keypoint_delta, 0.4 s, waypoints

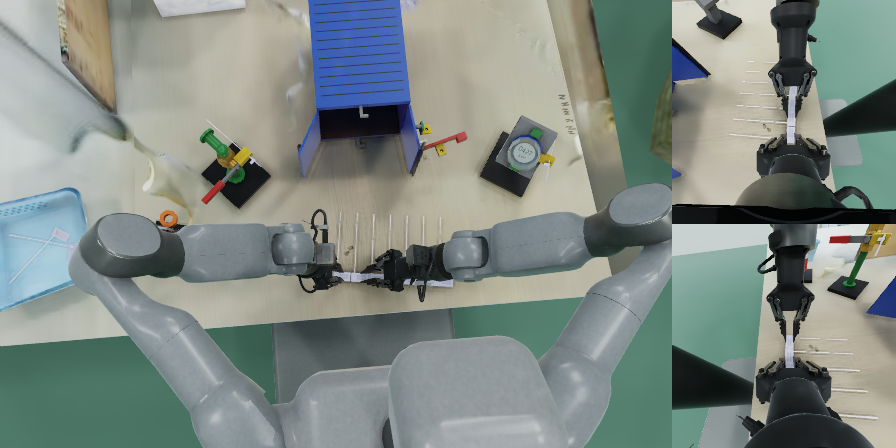R 58 1478 180, -64 77 -6, -2 6 100, 20. L 7 1474 183, 38 92 -5, 1 -5 -100, 19. Camera 1492, 0 98 20, 100 0 0

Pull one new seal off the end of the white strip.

R500500500500502520501500481 L468499499500501519500499481
